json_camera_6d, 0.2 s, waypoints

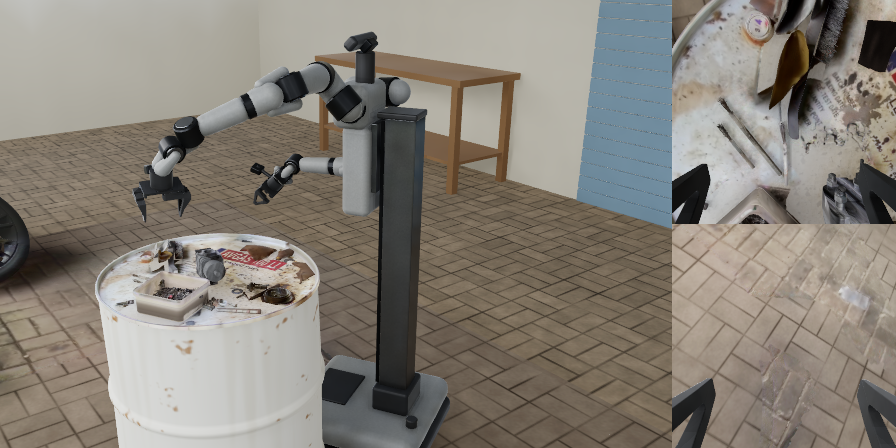R -295 -108 2864, -59 48 65, 40 -53 75, 89. L -453 -24 1888, -10 83 55, 90 -16 41, 89. Base. Camera 794, 0 -94 -34
{"right": {"position": [-0.295, -0.108, 2.864], "rotation": [-0.707, -0.698, -0.117, 0.397, -0.527, 0.751], "gripper": 0.089}, "left": {"position": [-0.453, -0.024, 1.888], "rotation": [-0.429, -0.532, 0.730, 0.897, -0.157, 0.413], "gripper": 0.089}, "base": [0.000, 0.000, 0.000]}

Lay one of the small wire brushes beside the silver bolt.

{"right": {"position": [-0.295, -0.108, 2.864], "rotation": [-0.707, -0.698, -0.117, 0.397, -0.527, 0.751], "gripper": 0.089}, "left": {"position": [-0.453, -0.024, 1.888], "rotation": [-0.429, -0.532, 0.730, 0.897, -0.157, 0.413], "gripper": 0.089}, "base": [0.002, 0.001, 0.000]}
